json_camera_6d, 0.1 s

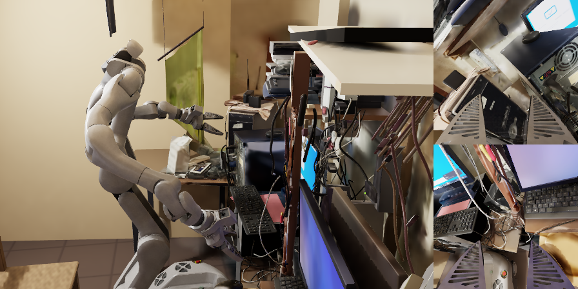R 71 368 1478, 55 53 65, 17 69 -71, 96. L 24 -104 2233, 91 23 36, -1 86 -52, 96. Camera 938, 0 -94 -34
{"right": {"position": [0.071, 0.368, 1.478], "rotation": [0.819, -0.497, -0.287, 0.168, 0.686, -0.708], "gripper": 0.096}, "left": {"position": [0.024, -0.104, 2.233], "rotation": [0.423, -0.465, -0.778, -0.010, 0.856, -0.517], "gripper": 0.096}}

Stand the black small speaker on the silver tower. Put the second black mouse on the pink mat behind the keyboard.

{"right": {"position": [0.055, 0.385, 1.462], "rotation": [0.829, -0.529, -0.180, 0.220, 0.605, -0.765], "gripper": 0.096}, "left": {"position": [0.029, -0.150, 2.264], "rotation": [0.484, -0.570, -0.665, 0.101, 0.791, -0.604], "gripper": 0.098}}
